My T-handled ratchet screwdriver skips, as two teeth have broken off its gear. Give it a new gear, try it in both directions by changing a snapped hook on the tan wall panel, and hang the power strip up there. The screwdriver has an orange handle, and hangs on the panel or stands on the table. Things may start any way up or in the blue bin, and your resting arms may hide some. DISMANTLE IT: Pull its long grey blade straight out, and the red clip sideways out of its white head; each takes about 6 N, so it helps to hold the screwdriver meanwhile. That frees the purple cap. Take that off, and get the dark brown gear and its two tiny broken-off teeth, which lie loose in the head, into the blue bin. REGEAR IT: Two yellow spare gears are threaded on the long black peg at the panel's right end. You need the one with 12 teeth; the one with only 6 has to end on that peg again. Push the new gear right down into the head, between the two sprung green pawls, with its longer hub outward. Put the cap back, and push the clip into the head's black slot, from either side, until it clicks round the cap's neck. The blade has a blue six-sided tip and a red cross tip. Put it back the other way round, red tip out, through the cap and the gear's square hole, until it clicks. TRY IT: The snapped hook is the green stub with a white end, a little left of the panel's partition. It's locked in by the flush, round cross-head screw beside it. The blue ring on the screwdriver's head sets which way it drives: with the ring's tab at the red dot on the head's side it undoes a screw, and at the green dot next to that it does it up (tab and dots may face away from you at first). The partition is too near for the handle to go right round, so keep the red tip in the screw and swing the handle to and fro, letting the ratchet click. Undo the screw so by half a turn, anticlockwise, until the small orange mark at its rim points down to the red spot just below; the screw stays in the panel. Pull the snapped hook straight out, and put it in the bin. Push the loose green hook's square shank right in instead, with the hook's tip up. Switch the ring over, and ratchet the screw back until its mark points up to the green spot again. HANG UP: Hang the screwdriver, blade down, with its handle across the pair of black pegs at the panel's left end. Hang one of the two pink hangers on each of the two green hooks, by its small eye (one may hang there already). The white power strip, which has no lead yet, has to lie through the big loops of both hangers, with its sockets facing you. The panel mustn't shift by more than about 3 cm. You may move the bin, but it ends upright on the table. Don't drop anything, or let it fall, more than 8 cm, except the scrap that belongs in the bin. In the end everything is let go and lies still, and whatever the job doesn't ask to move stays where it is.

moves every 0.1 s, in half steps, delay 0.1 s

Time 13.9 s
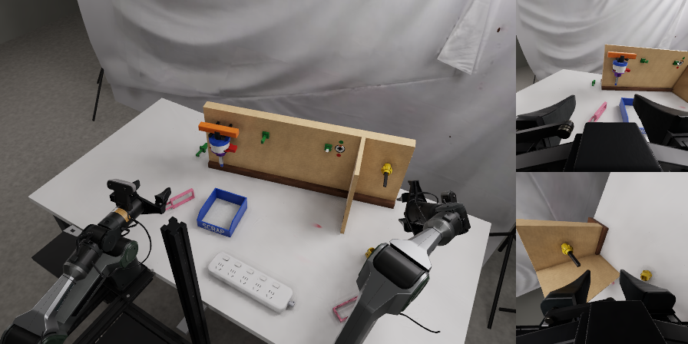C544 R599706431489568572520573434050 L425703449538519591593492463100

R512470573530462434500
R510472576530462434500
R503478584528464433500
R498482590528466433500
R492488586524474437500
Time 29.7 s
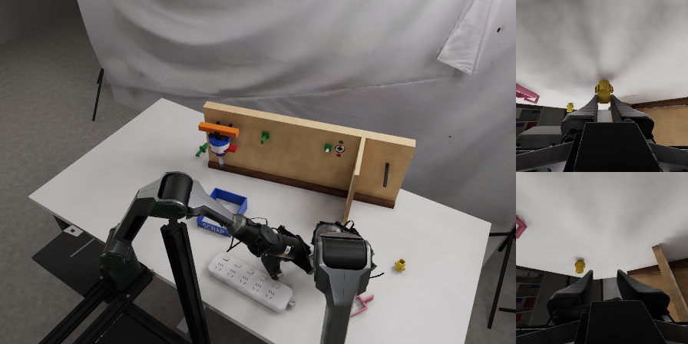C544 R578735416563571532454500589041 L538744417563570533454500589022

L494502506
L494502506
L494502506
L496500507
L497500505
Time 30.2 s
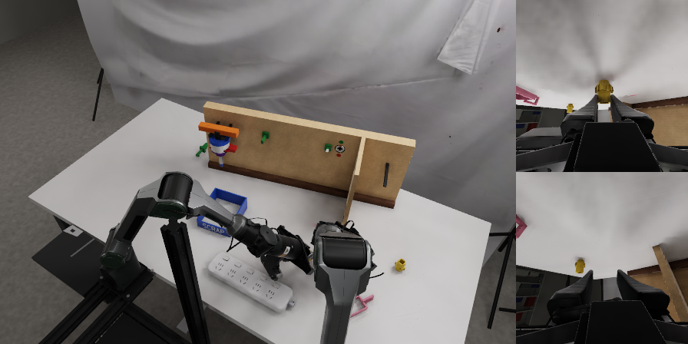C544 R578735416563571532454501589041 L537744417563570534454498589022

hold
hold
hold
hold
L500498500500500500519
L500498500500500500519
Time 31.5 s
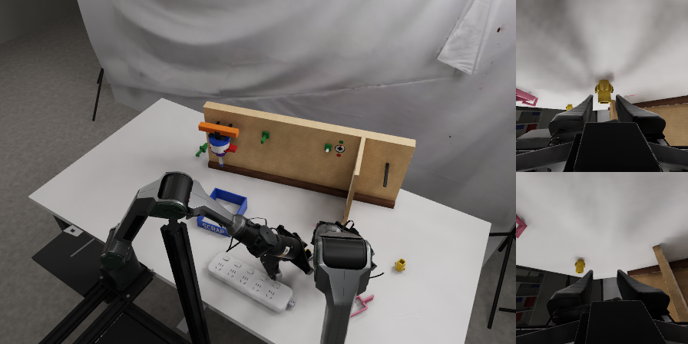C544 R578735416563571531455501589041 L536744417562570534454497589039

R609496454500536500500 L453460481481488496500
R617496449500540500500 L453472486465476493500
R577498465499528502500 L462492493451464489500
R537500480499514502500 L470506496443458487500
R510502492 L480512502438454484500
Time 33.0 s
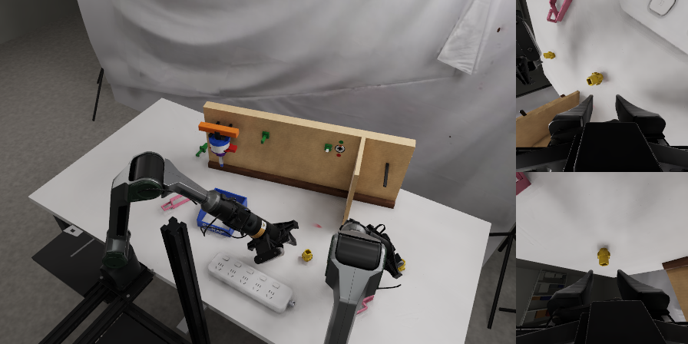C544 R597734408568571517475501597041 L523737420564576513425565490039

L501478514440450476500
L503474518441450474500
L504472521441450474500
L503470523439450473500
L502470524440450471500
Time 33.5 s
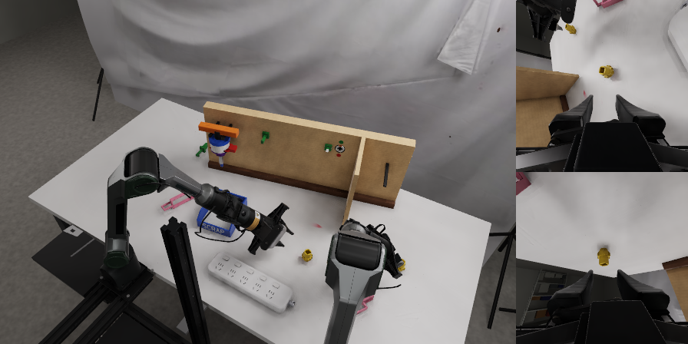C544 R597734408568571517475501597041 L522733425570570510447561442039

L505476515458466477500
L508482507476482486500
L507488500489494491500
L507490497494498494500
L507490497497500493500
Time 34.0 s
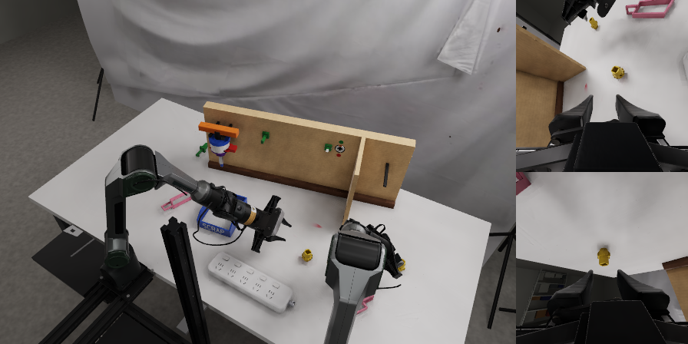C544 R597734408568571517475501597041 L522731427574567510462554425039

L507490497497500493500
L507492497499500495500
L503496499
hold
hold
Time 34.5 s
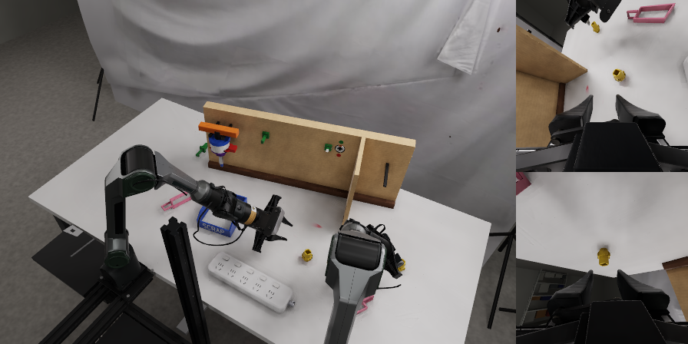C544 R597734408568571517475501597041 L523730427575565510463554424039

hold
hold
L499490513482486491500
L497482524464470483500
L493474535451458477500
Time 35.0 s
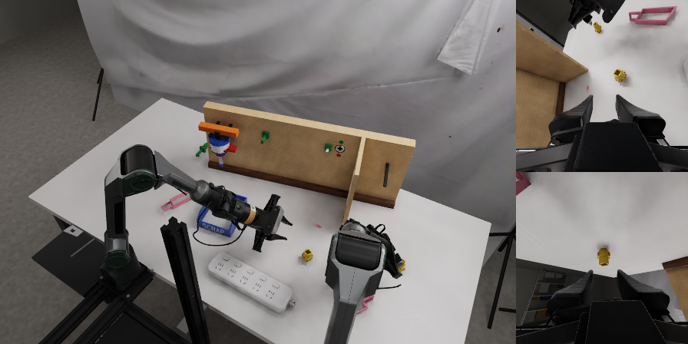C544 R597734408568571517475501597041 L522729429577563510470549418039

L493470538447454475500
L491468542445452474500
L489468545445452472500
L487466548446452470500
L485466549447452468500
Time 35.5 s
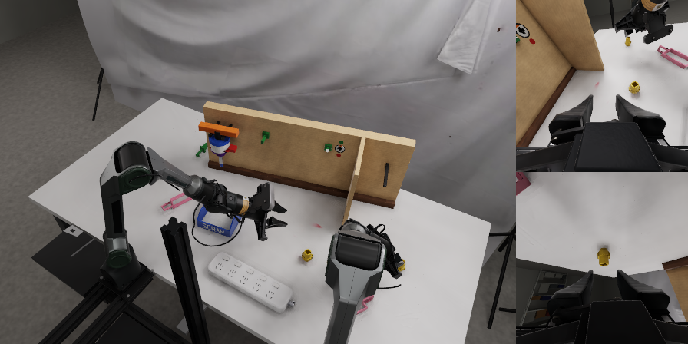C544 R597734408568571517475501597041 L520722438584553516508518402039

L483464552448454466500
L480464556447454464500
L477464558448456462500
L474462559450456463500
L468462560451456461500
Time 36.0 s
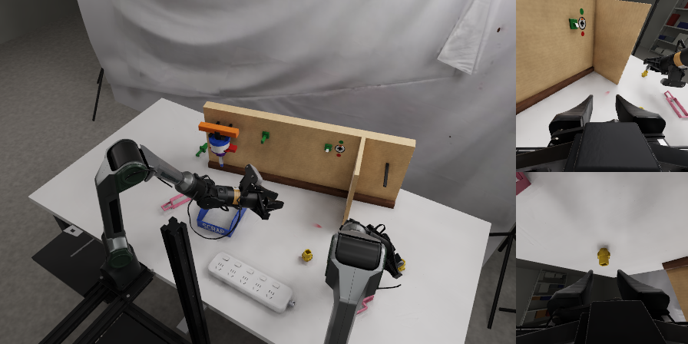C544 R597734408568571517475501597041 L516716449587541527537482409039

L466462561452456460500
L460462562451456457500
L457462563454458456500
L452462564456458453500
L448464564457458451500
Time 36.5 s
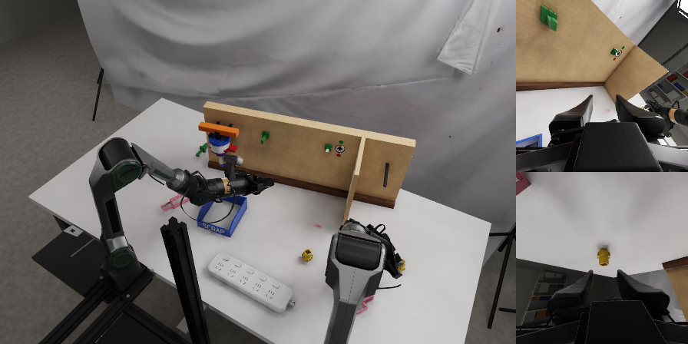C544 R597734408568571517475501597041 L506708464585526546551439440039

L441464563458458449500
L437464562461460449500
L432464562464460448500
L428464562466460444500
L420466559468460444500
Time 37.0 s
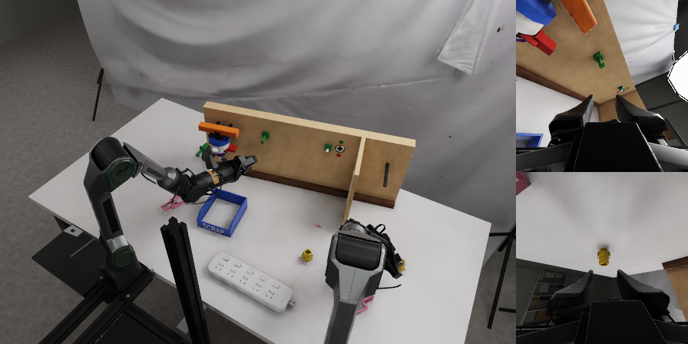C544 R597734408568571517475501597041 L492701477574512566537410475039

L415466556469462442500
L414468551474464442500
L414470546477464444500
L444480532486476461500
L472490516493488480500
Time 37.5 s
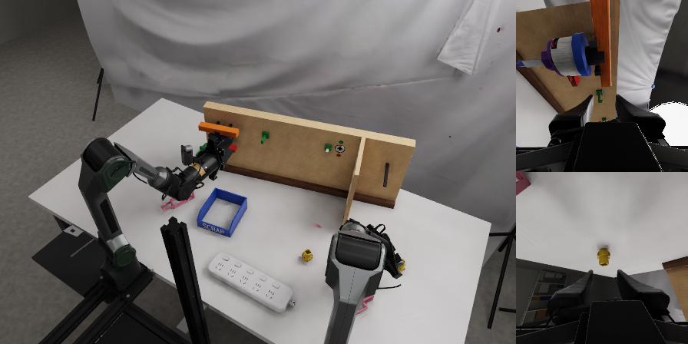C544 R597734408568571517475501597041 L475696487556500583503400498039

L493496503499498495500
hold
hold
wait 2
R517516503
R533532508
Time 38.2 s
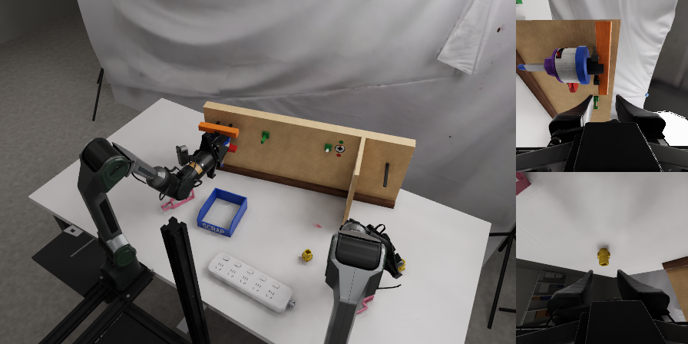C544 R597735408568571517475501597041 L474695488554499584500400499039

R547544512
R553546513503498499500
R536530510
R521512508
R508500507
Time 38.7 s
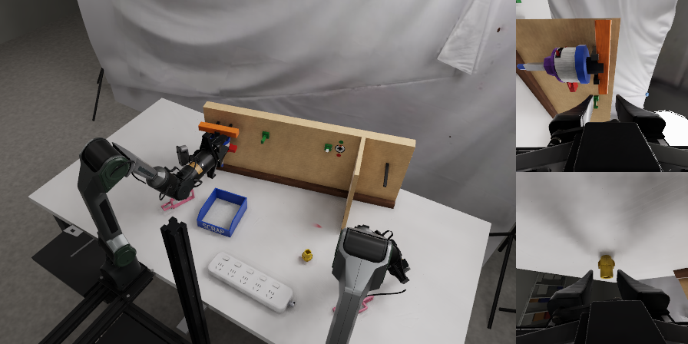C544 R604743409567572517475501597041 L474695488555499584500400498039

R506498506
R505500503
R505500503
R506500501
R504500500
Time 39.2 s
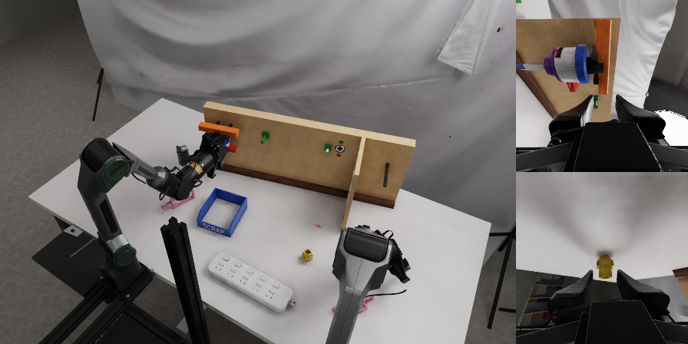C544 R605743410568572518474501597041 L474695488555499584500400498039

hold
hold
hold
R500500500500500500460
R500500500500500500460
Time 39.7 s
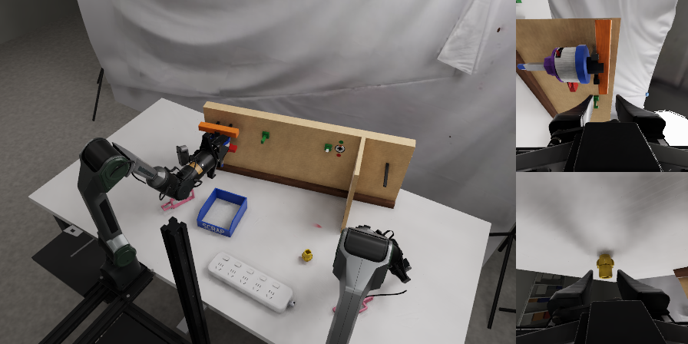C544 R605743410568571518474500597025 L474695488555499584500400499039

R500500500500500500476
R500500500500500500480
R500500500500500500480
R500500500500500500480
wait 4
R498468499
R499436497502502501490
R495436485509520512490
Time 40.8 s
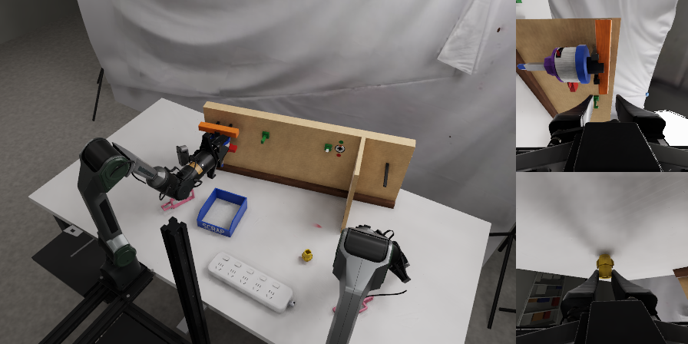C544 R605740410567572518473500596022 L474695488555499584500400499039

R493450473519538523490
R488482462523552532490
R482504459525558536490
R476512467527558540490
R473514472530560539490
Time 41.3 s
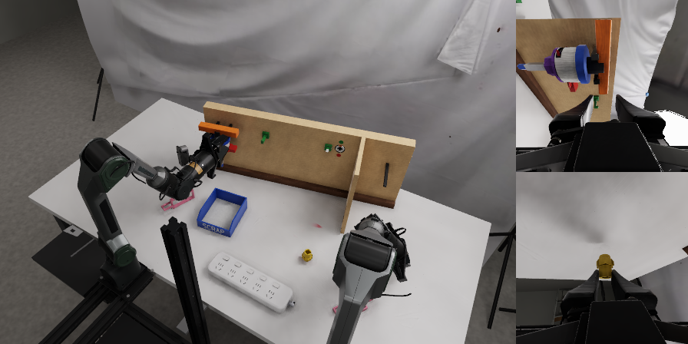C544 R603737405556582510506484598022 L474695488555499584500400499039

R468510483530560539490
R465506488532560540490
R460502497531560542490
R458498503533560543490
R458494512533560543490
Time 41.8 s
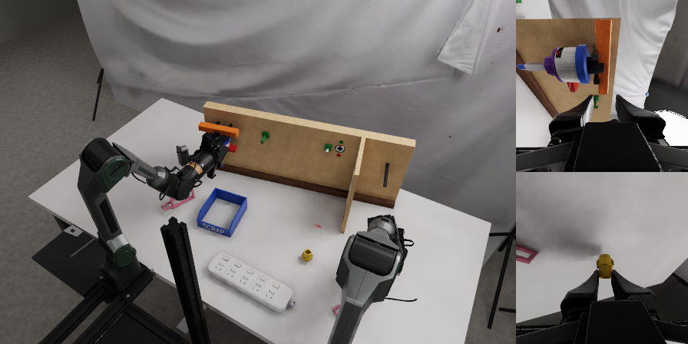C544 R596740402535593508551473582022 L474695488555499584500400499039

R456490518533558543490
R457484525534558544490
R458478531534556544490
R459470538536556545490
R463464543537556543490
